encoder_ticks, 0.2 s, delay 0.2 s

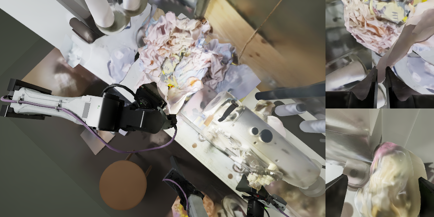R joints -66 88 42 -21 -66 -64, 243 -469 82, 90 23 -38, 24 -97 -2, 77. L joints -58 70 76 -60 -41 42, 245 122 284, 79 -4 -62, -62 -7 -78, 9. Camera 150 7 806, 11 8 -99, 65 -76 1
1301,3049,2525,1810,1301,1322,77,1383,2847,2914,1367,1586,2529,9

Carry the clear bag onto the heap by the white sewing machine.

1317,3076,2507,1875,1306,1345,72,1453,2898,2985,1460,1560,2672,0
